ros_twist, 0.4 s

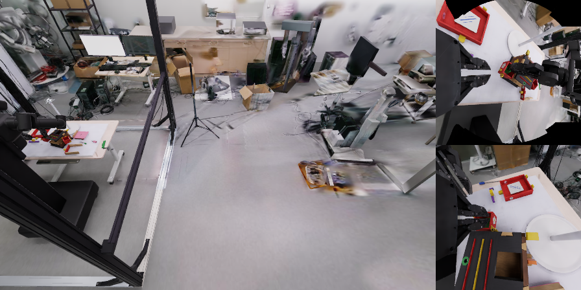R 358 102 119, 10 36 -93, -27 -89 -38, 7. L 311 218 131, 18 -68 -71, -97 -25 0, 16. Camera -1253 -1711 1713, 67 -1 -74, -2 -100 0

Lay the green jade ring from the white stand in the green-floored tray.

right_twist: {linear: {x: 0.001, y: 0.007, z: -0.014}, angular: {x: 0.00, y: 0.00, z: 0.00}}
right_gripper: {position: 0.000}
left_twist: {linear: {x: 0.000, y: 0.000, z: 0.000}, angular: {x: 0.00, y: 0.00, z: 0.00}}
left_gripper: {position: 0.016}
